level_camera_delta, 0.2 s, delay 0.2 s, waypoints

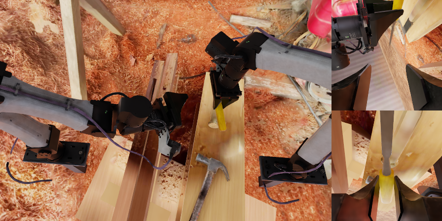R 184 675 359, -14 99 3, 99 13 8, 24. L 50 599 321, 88 35 33, -35 93 -6, 55. Camera 781, 1 90 44, 100 -1 0

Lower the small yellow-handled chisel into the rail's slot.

R414458538491487520476 L503505502500500501499
